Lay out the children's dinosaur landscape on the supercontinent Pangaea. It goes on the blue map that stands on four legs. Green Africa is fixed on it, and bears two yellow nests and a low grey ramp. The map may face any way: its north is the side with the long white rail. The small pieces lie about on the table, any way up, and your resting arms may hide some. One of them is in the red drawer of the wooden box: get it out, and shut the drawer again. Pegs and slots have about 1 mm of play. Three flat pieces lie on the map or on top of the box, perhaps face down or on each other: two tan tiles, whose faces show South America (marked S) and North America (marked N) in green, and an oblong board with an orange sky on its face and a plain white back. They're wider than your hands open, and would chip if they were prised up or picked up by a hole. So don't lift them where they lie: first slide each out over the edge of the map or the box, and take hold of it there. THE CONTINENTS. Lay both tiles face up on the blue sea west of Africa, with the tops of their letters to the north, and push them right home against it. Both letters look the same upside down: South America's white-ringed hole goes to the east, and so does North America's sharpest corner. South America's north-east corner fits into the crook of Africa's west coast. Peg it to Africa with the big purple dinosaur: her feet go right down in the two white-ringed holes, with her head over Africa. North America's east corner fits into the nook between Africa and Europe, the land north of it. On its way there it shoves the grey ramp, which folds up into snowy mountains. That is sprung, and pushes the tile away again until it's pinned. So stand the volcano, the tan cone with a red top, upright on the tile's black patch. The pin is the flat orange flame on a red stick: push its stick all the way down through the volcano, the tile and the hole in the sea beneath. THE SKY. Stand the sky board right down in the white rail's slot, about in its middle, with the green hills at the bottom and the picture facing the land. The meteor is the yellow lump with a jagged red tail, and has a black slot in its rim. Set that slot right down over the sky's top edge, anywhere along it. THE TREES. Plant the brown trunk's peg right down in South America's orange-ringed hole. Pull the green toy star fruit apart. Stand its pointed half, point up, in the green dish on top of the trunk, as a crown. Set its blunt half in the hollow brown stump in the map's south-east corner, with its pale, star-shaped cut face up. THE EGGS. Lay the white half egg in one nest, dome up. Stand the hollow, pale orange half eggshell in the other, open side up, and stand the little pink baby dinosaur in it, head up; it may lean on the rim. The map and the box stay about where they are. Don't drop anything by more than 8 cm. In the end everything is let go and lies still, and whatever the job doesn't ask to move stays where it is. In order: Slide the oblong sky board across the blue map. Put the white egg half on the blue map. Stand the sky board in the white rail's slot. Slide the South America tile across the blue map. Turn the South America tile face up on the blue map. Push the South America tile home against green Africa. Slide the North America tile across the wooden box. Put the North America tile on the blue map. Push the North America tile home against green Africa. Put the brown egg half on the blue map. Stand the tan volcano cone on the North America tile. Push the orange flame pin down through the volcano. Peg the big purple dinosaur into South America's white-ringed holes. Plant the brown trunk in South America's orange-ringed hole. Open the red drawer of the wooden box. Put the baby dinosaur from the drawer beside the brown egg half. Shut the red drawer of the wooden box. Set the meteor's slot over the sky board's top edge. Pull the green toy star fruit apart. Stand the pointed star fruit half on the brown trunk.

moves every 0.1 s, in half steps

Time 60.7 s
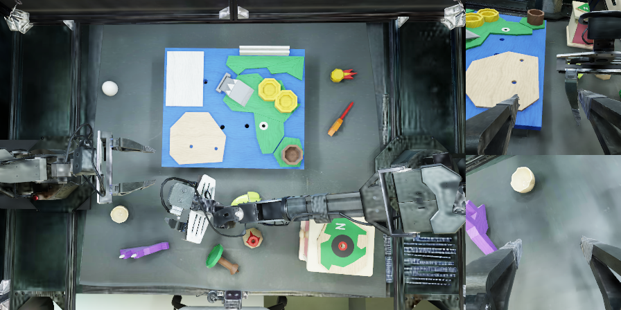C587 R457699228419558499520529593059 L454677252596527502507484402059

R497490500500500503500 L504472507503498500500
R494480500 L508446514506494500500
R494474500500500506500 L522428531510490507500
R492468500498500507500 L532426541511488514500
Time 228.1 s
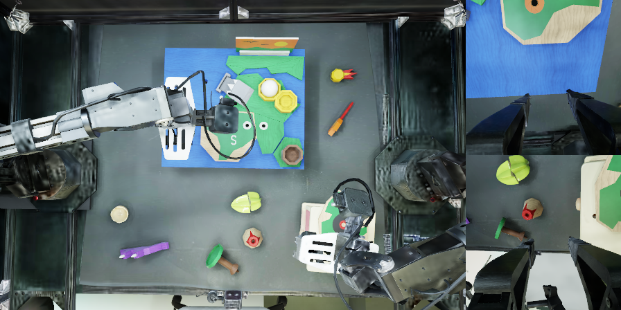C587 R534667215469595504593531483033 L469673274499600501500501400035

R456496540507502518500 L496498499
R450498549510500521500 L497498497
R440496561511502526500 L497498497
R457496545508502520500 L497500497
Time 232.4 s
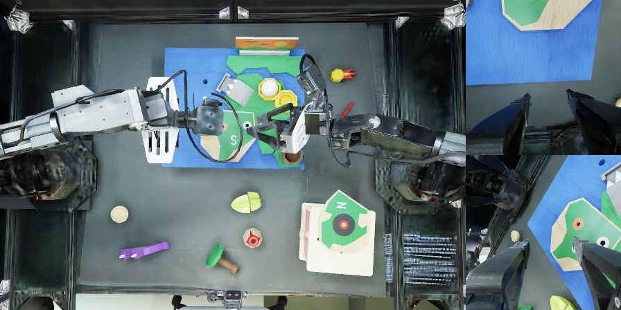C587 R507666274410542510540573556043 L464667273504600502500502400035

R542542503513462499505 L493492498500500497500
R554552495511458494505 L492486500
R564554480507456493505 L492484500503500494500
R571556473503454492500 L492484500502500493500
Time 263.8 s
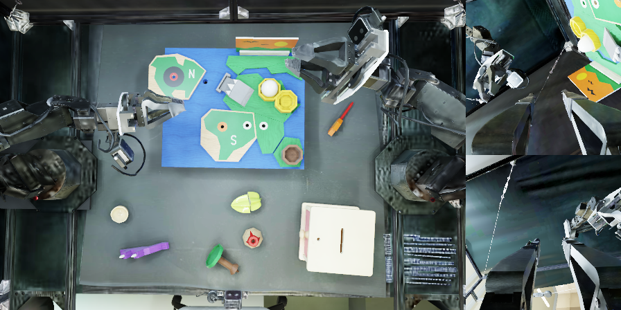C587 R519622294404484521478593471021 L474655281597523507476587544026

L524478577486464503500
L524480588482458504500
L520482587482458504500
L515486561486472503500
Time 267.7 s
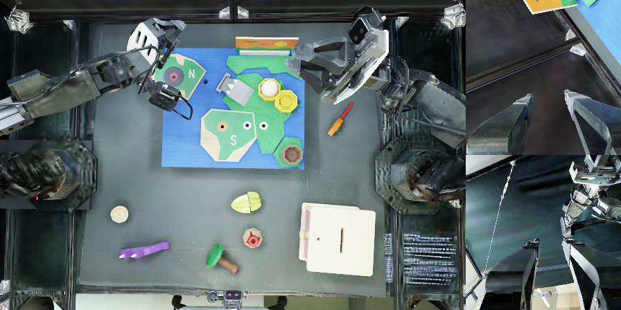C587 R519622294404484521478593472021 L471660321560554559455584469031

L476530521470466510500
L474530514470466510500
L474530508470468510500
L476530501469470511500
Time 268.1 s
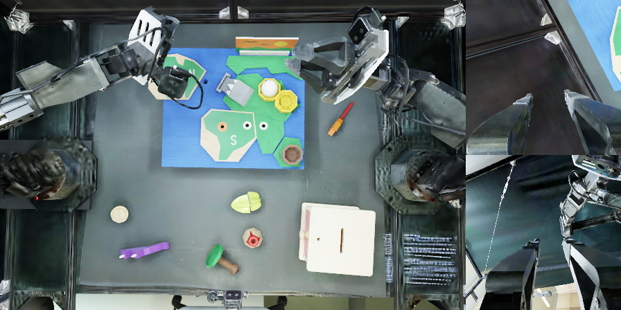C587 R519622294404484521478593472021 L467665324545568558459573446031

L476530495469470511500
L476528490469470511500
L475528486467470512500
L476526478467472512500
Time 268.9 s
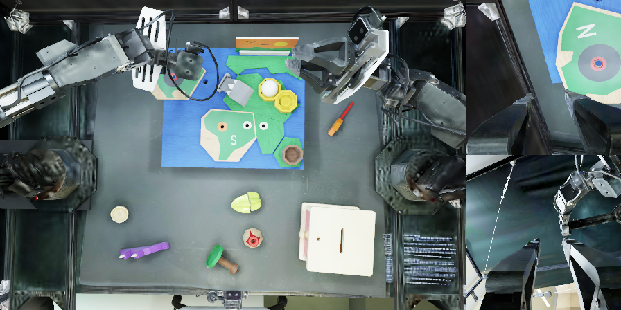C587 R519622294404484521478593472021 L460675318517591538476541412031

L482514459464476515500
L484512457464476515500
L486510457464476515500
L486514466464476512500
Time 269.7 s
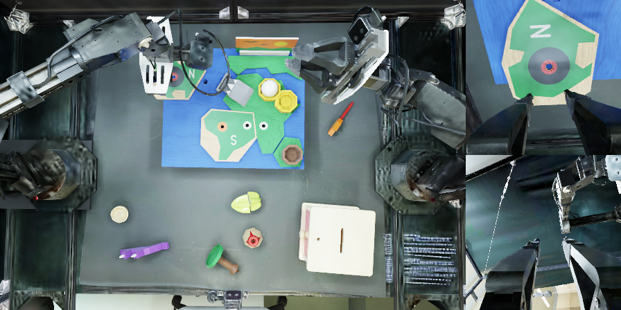C587 R519622294404484521478593472021 L457683308499600503499503400031

L493518498
L492520497496498501500
L489520497494498503500
L487520496496498504500
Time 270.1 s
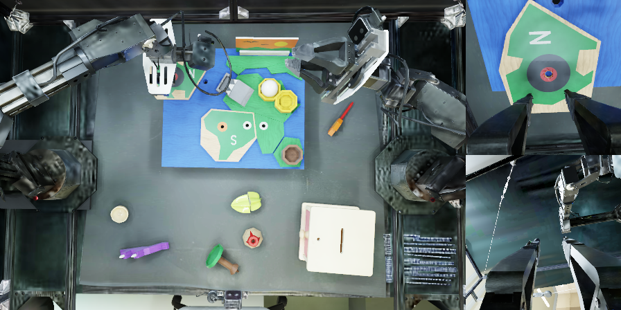C587 R519622294404484521478593472021 L458686308499600502500502400031

L486520497
L486514497
L487508498
L486504497
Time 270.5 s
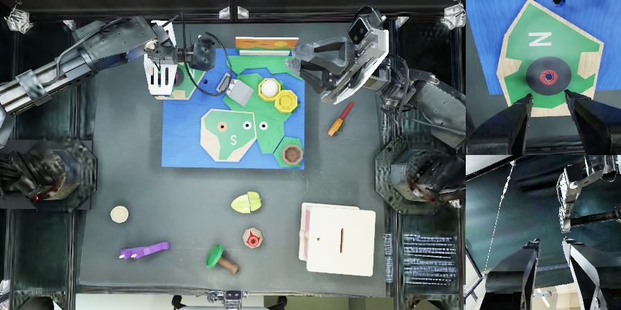C587 R519622294404484521478593472021 L458687308499600501501501400031

L487502498
L487502498
L487502498
L490500498
L493500498
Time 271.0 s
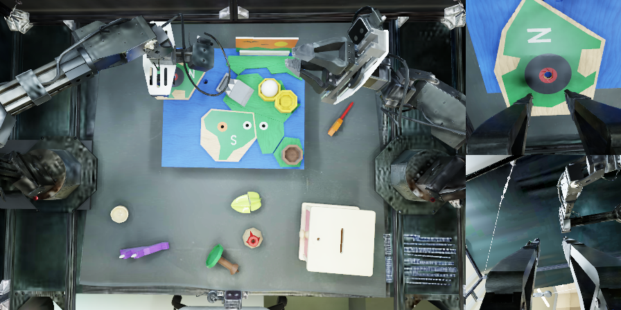C587 R519622294404484521478593472021 L457688307497600500501500400031

hold
hold
L500494500
L500494500
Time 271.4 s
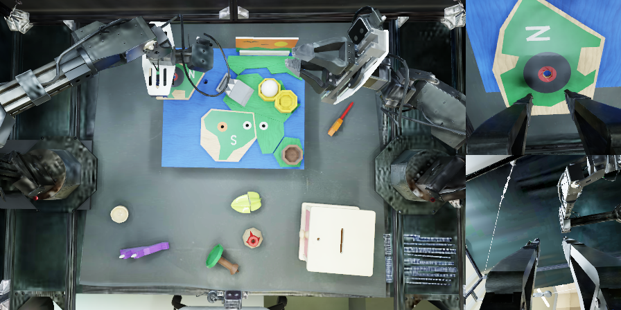C587 R519622294404484521478593472021 L456688307497600500501500400031

hold
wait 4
L500506500
L497512500
L497514500
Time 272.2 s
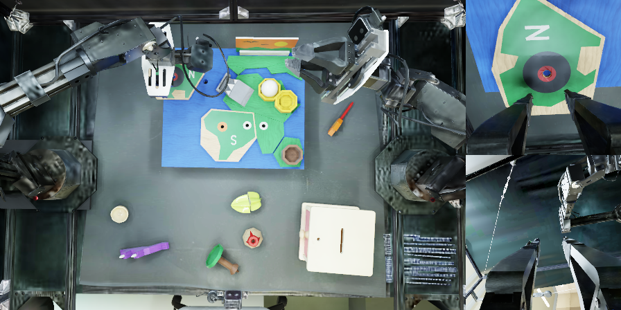C587 R519622294404484521478593472021 L456689307497600501501501400031

L497516500
L497518500497500500500
L497518500
L499520501
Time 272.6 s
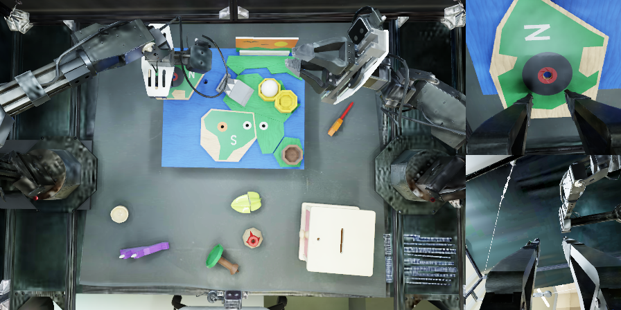C587 R519622294404484521478593472021 L455690307498600500500500400031

L500520500
L500522500
L500526500
L499526499
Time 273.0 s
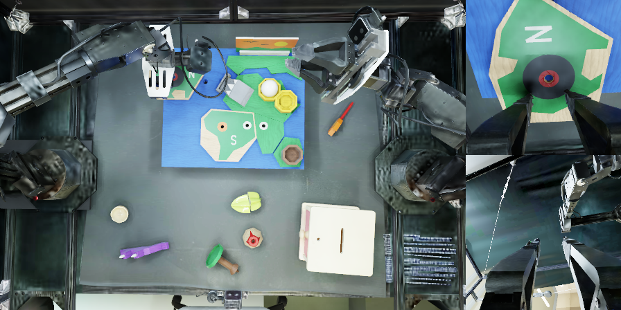C587 R519622294404484521478593472021 L455692307498600501500501400031

L500526497
L500528497
L500500500500500500500
hold
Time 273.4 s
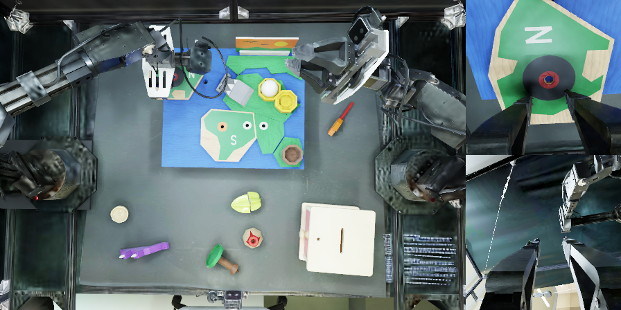C587 R519622294404484521478593472021 L455692307499600501500501400031

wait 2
L497496500
L490490501
L470490501
L449492502
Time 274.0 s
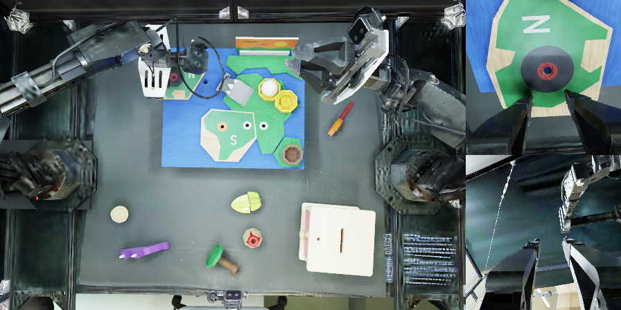C587 R519622294404484521478593472021 L452691307498600501500501400031

L435498502
L432500502
L456500501
L462502501
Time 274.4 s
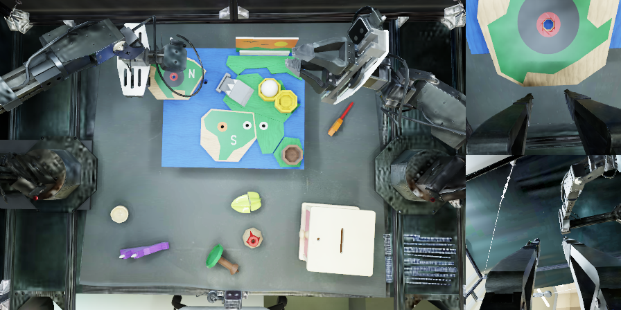C587 R519622294404484521478593472021 L442691308499600501500501400031

L465504498
L460504499
L472502500
L489512500
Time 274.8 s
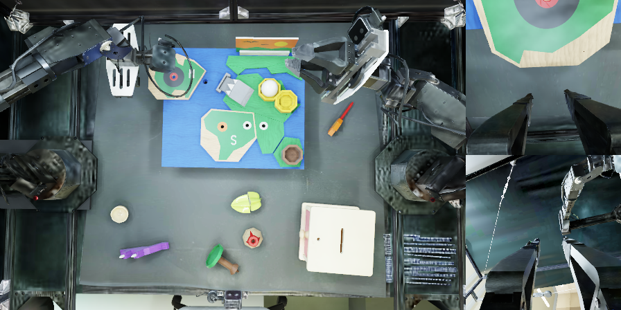C587 R519622294404484521478593472021 L437690308499600501500501400031

L499520499
L503520500
L506516500
L510514499
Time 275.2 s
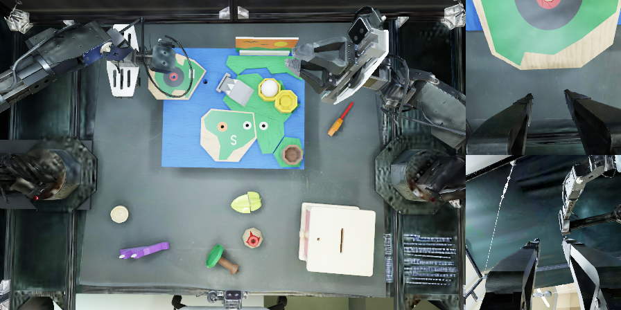C587 R519622294404484521478593472021 L437692308500600502500502400031

L514512497
L516510499
L520506500
L523504500
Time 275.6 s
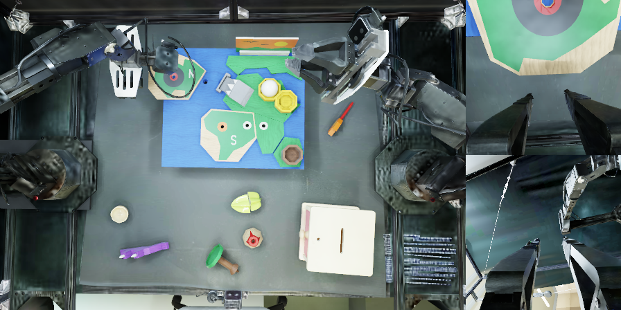C587 R519622294404484521478593472021 L439693308499600501500501400031

L517504500
L514504500
L510506499
L508506500
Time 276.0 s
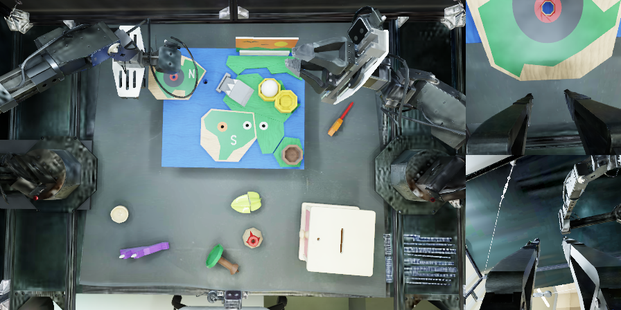C587 R519622294404484521478593472021 L440693308499600501500501400031

L507502502
L504502501
hold
hold
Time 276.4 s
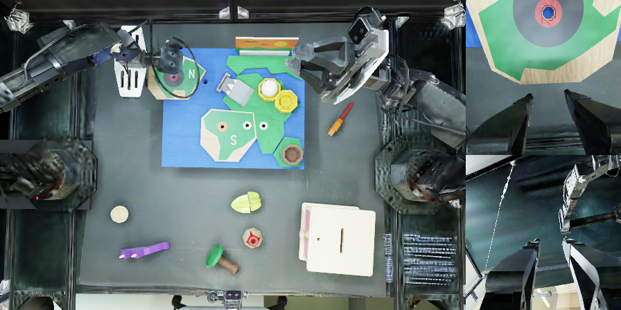C587 R519622294404484521478593472021 L440693308499600501500501400031

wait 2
L504500499
L510500499
L513500499
L514500497499500501500
L514500497
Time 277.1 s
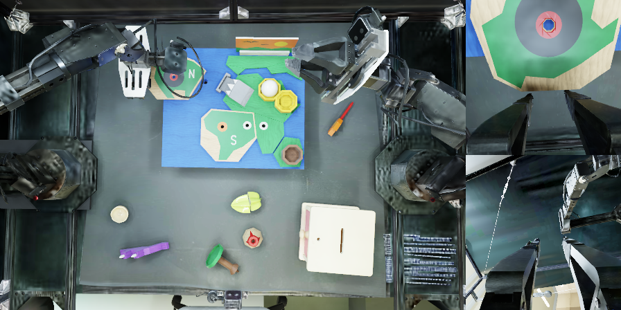C587 R519622294404484521478593472021 L443693308498600501500501400031

L513500499
L514500497
L514500497
L514500497
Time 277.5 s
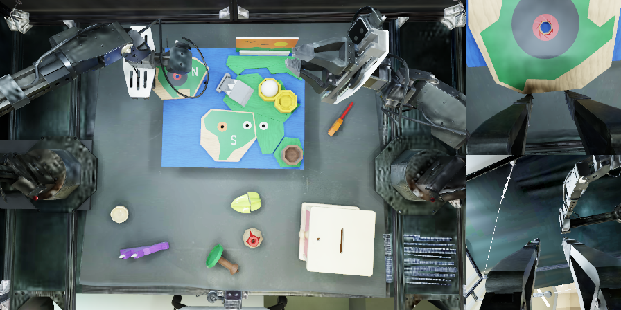C587 R519622294404484521478593472021 L445693308498600500500500400031

L514500497
L514500497
L514498497
L516498499
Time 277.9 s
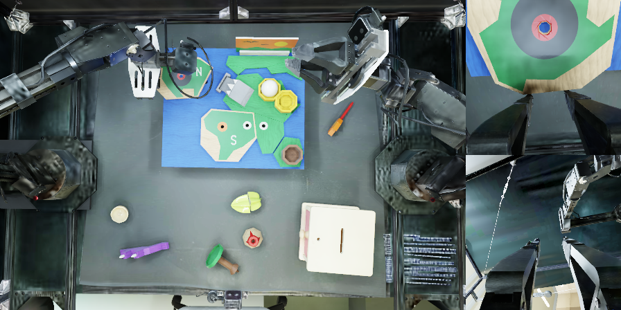C587 R519622294404484521478593472021 L448693307498600500500500400031

L516498499
L511498497
L511500497
L514498497
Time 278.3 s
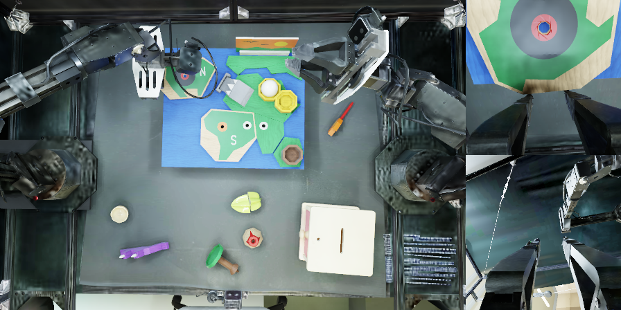C587 R519622294404484521478593472021 L450693307498600500500500400031

L513498499
L514498497
L514498497
L514498497
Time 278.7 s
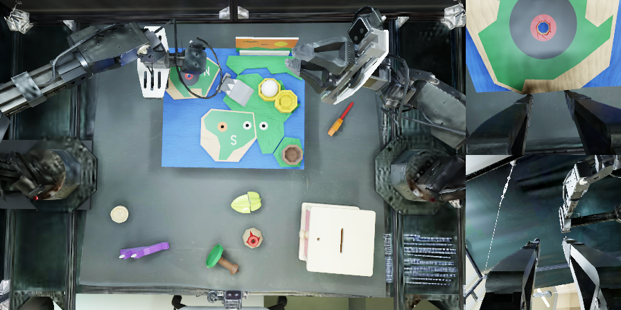C587 R519622294404484521478593472021 L453693307498600500500500400031

L514498497
L514500497
L513500499
L507498499
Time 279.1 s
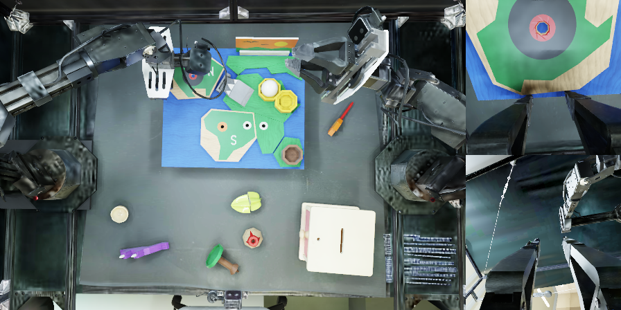C587 R519622294404484521478593472021 L455694307498600500500500400031

hold
hold
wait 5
L491478503500506500500
L482458504501510501500
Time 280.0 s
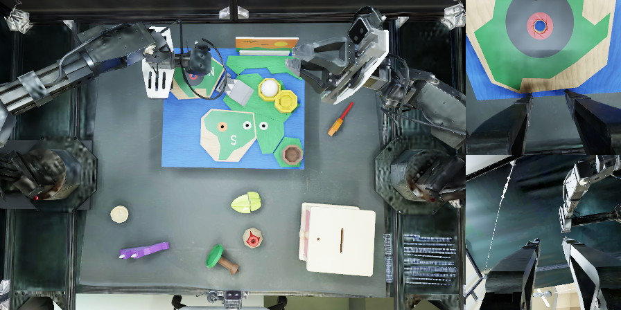C587 R519622294404484521478593472021 L455693307497600500500500400031

L490454510504524499500
L500458514507536496500
L507472518509540497500
L511478520510542496500
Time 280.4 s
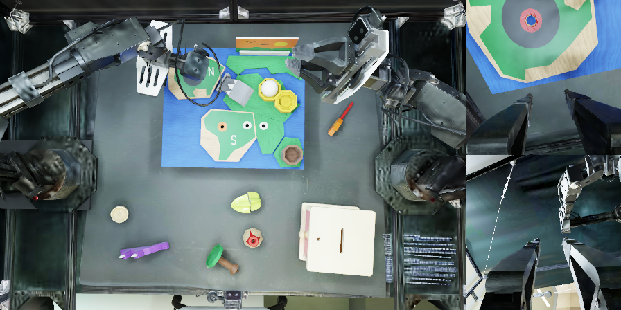C587 R519622294404484521478593472021 L454688308497600502481502402031

L515482519510544499500
L520482517510544499500
L522486514510544499500
L522488514510544499500
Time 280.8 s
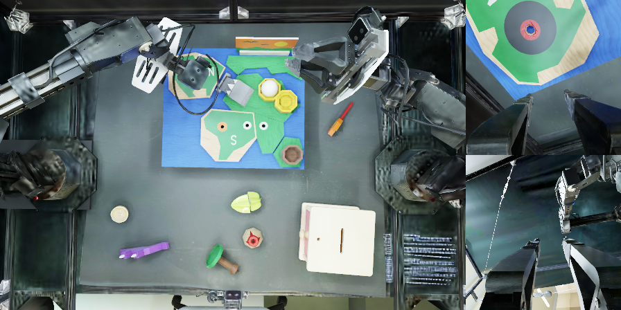C587 R519622294404484521478593472021 L457685311499600508455507411031

L522492514508544500500
L522492514510544502500
L521496513508542503494
L524496513508544503494
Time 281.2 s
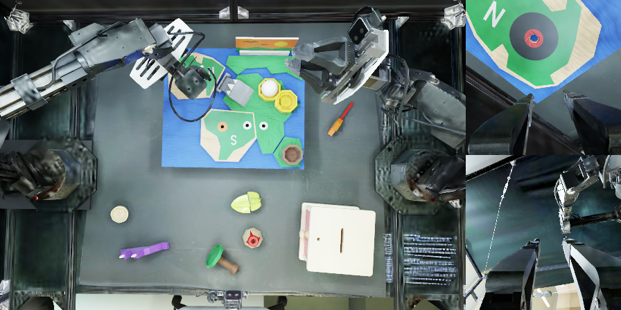C587 R519622294404484521478593472021 L461684313501599513430511429027

L524496513508544503495
L525496512510544504500
L524496510510542504500
L524496510510542504500
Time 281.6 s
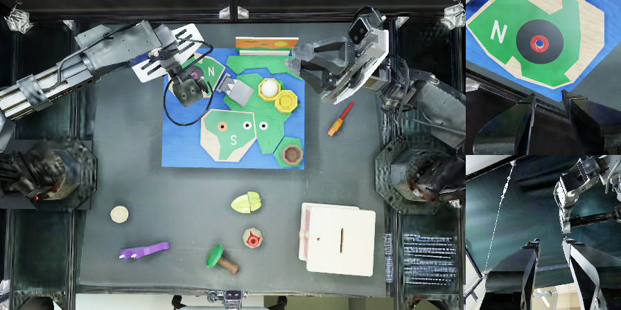C587 R519622294404484521478593472021 L466683315503598518414512451024

L524498510510544504500
L524498510510544504500
L525498509511542506495
L525498509510542507495
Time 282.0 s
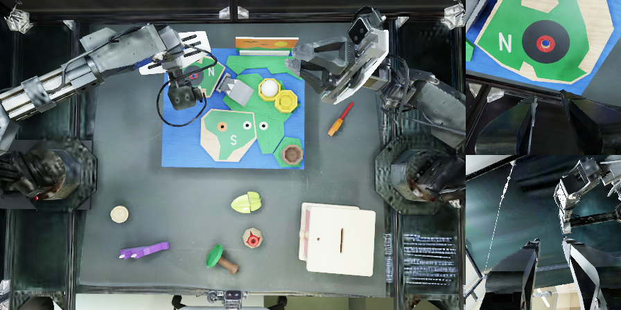C587 R519622294404484521478593472021 L470682316505597523403511476021

L525498509510544507500
L525498509510542507500
L525498509513542507500
L525500506511542509500
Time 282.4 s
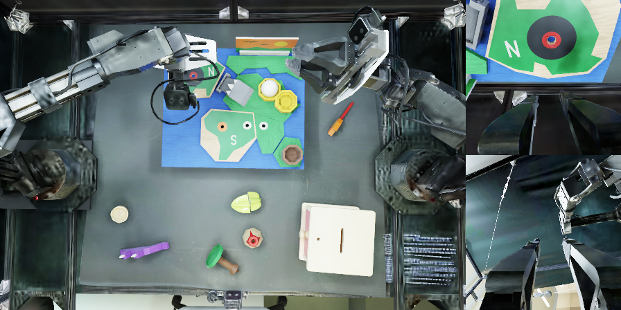C587 R519622294404484521478593472021 L473682317507596527400508500020

L525502506511544509500
L524506507511542509500
L517514506508530506500
L510516504506516503500
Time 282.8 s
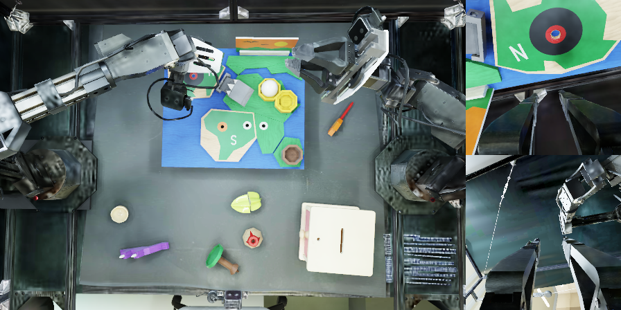C587 R519622294404484521478593472021 L478683318510595530403503524020

L504520501503510503500
L499526499501508504500
L496528499501508504500
L497528497501508504500
